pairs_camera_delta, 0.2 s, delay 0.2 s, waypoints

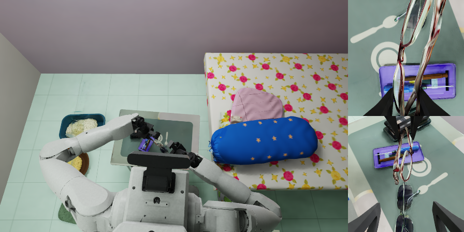R -28 204 1253, -62 -17 77, 61 -72 33, 62. L -155 133 1325, 26 51 82, -49 80 -34, 28. Camera 1362, 1 -40 -92

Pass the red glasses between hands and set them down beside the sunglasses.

R: position x=-4 y=-1 z=+2 rotation rx=+0.2 ry=+0.5 rz=-0.1 grip=-1 | L: position x=+14 y=+1 z=-1 rotation rx=-0.1 ry=-0.9 rz=-3.5 grip=-7
